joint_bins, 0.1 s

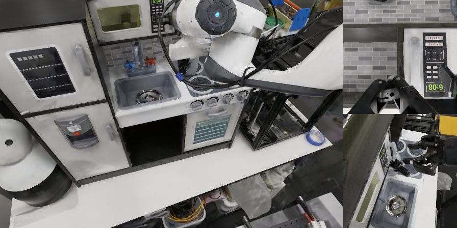R joints 19 3 5 -101 -60 151 67, 708 264 822, 90 -5 -44, 6 100 0, 54. Camera 66 474 1151, 61 -19 -77, -30 -95 0

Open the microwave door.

127 133 128 132 128 129 127 156
